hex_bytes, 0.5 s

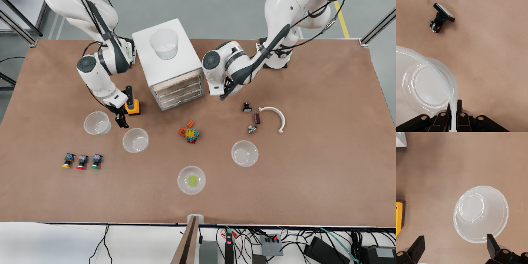R -385 875 350, 6 97 -23, 26 -24 -94, 89. L 106 910 546, 19 96 21, -67 28 -69, 9. Camera 1050, -2 95 31, 100 2 0

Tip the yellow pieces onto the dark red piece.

8008008008008008000017F685193A800800800E89
